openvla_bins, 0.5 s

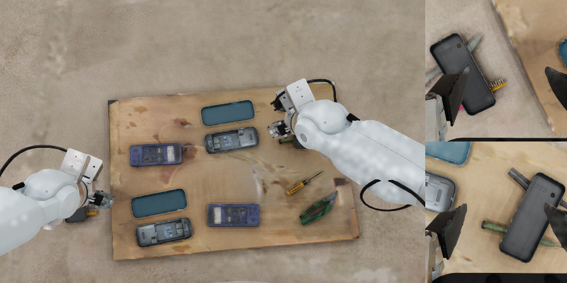R 179 -54 1343, -10 -8 99, 89 -45 5, 75. L -275 120 1312, 7 8 99, 92 38 -9, 75. Camera 1391, 0 -25 -97

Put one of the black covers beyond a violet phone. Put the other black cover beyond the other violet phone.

150 130 127 129 134 180 203 98 125 132 127 115 76 202
